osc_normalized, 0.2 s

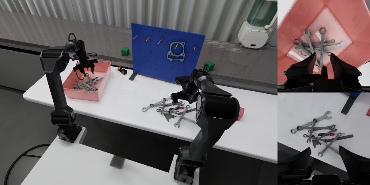R 298 -224 123, 19 14 -97, 45 -89 -4, 86. L 383 402 99, 10 0 -100, 77 -64 7, 44. Camera -303 -180 765, 66 22 -72, 32 -95 0

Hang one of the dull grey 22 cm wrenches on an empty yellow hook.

[0.047, -0.076, -0.041, -0.031, 0.158, -0.497, -0.41, -0.016, 0.013, -0.145, -0.024, 0.016, 0.010, 0.25]
